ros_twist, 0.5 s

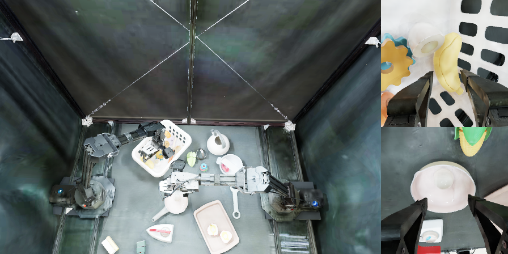R 3 50 86, -6 -3 -100, -4 -100 3, 53. L 193 215 40, -46 33 -83, -69 47 56, 36. Camera -219 15 1247, 45 -2 -89, 1 -100 3

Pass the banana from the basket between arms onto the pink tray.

right_twist: {linear: {x: 0.002, y: 0.001, z: 0.020}, angular: {x: 0.00, y: 0.00, z: 0.00}}
right_gripper: {position: 0.053}
left_twist: {linear: {x: -0.001, y: -0.001, z: 0.001}, angular: {x: 0.00, y: 0.00, z: 0.00}}
left_gripper: {position: 0.035}
